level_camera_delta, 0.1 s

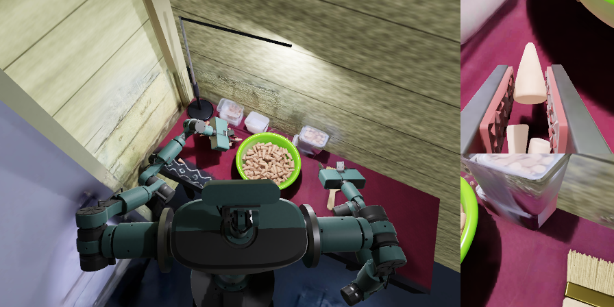R 434 1051 482, -3 58 82, 100 2 2, 86. L 35 1180 682, 73 67 14, 9 10 -99, 15. Camera 1237, 1 89 45, 100 -1 0

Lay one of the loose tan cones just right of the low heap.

L501499501500500500485
